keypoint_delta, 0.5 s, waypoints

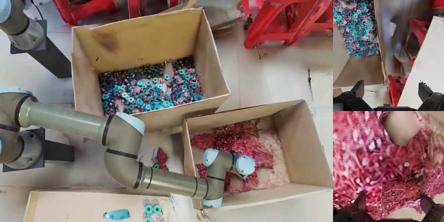R 296 1198 21, -6 100 3, -62 -1 -79, 88. L -280 479 695, 48 87 4, -9 0 100, 88. Camera 1304, 0 97 25, 100 0 0

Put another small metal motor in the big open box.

R492414500481499463519499536
